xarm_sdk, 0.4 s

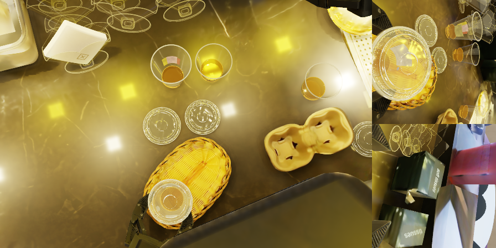R 485 -347 280, 80 18 -57, 23 -97 2, 103. L 131 77 75, 62 -53 -57, -65 -76 0, 82. Camera 166 29 902, 15 -5 -99, -30 -95 0
right.set_servo_cartesian([484.9, -346.6, 280.0, 177.6, -55.2, 15.3])
right.set_gripper_position(850)
left.set_servo_cartesian([130.8, 76.6, 75.4, 179.9, -55.2, -40.5])
left.set_gripper_position(680)

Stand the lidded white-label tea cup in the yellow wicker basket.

left.set_servo_cartesian([131.5, 76.8, 74.0, 179.4, -54.9, -39.6])
left.set_gripper_position(850)
